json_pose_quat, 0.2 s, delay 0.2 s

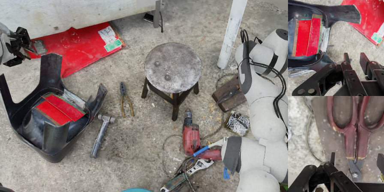R 761 -352 90, -10 10 -99, -78 -63 2, 70. L 507 488 429, 31 -5 -95, 94 -16 31, 24. Camera 82 -26 1226, 41 9 -91, 22 -97 0
{"right": {"position": [0.761, -0.352, 0.090], "rotation": [0.024, -0.900, 0.430, 0.067], "gripper": 0.070}, "left": {"position": [0.507, 0.488, 0.429], "rotation": [0.120, 0.754, 0.638, 0.101], "gripper": 0.024}}

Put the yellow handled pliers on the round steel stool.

{"right": {"position": [0.689, -0.298, 0.126], "rotation": [0.051, -0.846, 0.527, 0.066]}}
